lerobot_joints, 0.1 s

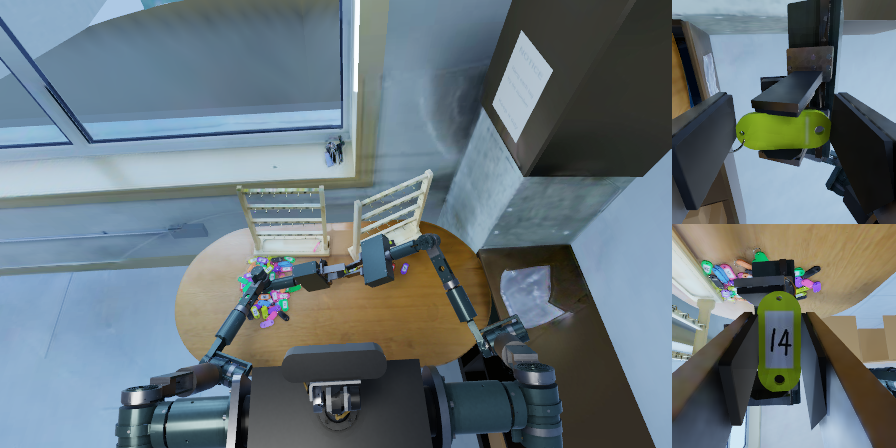R joints -64 77 68 -87 70 83 116, 470 -52 214, -1 80 -60, -100 0 1, 20. L joints -108 -100 110 -55 -110 71 24, 477 -34 208, 3 -96 27, -5 27 96, 47. Camera -95 -11 1415, 53 -1 -85, -5 -100 -2
{"right_j1.pos": -64.2, "right_j2.pos": 77.4, "right_j3.pos": 67.8, "right_j4.pos": -86.6, "right_j5.pos": 69.8, "right_j6.pos": 83.4, "right_j7.pos": 116.0, "right_grip.pos": 25, "left_j1.pos": -108.0, "left_j2.pos": -100.1, "left_j3.pos": 110.2, "left_j4.pos": -54.7, "left_j5.pos": -110.0, "left_j6.pos": 70.9, "left_j7.pos": 24.3, "left_grip.pos": 59}

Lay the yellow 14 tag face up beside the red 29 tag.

{"right_j1.pos": -64.2, "right_j2.pos": 77.4, "right_j3.pos": 67.8, "right_j4.pos": -86.5, "right_j5.pos": 69.8, "right_j6.pos": 83.5, "right_j7.pos": 116.0, "right_grip.pos": 17, "left_j1.pos": -107.5, "left_j2.pos": -100.0, "left_j3.pos": 110.9, "left_j4.pos": -55.7, "left_j5.pos": -110.0, "left_j6.pos": 70.2, "left_j7.pos": 23.6, "left_grip.pos": 59}
